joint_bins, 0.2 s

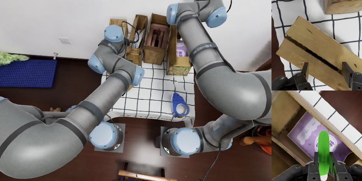R joints -80 -103 -94 -73 90 58, 581 -214 214, 0 0 -100, -75 -66 0, 20. L joints 65 -102 131 -119 -90 -20, 379 152 137, 1 0 -100, -11 -99 0, 58. Camera -32 36 966, 32 2 -95, 7 -100 0

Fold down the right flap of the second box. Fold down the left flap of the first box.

129 122 117 144 127 136 0 128 134 134 117 128 128 168
